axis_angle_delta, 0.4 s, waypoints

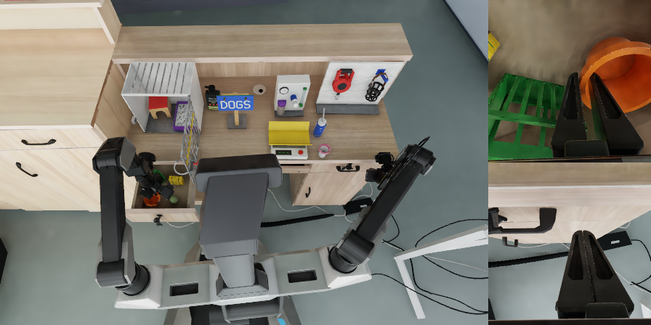R 336 -585 -41, 71 -7 -70, -9 -100 0, 0. L 349 337 -95, 0 0 -100, -83 55 0, 8. Camera -109 -16 997, 46 -3 -89, -10 -100 -2

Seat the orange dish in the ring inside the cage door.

right position: 0.0 0.0 0.1; rotation: -0.06 0.43 -0.90 0.6
left position: 0.0 0.2 0.8; rotation: 0.02 -0.95 0.31 1.0; gripper: 0.0
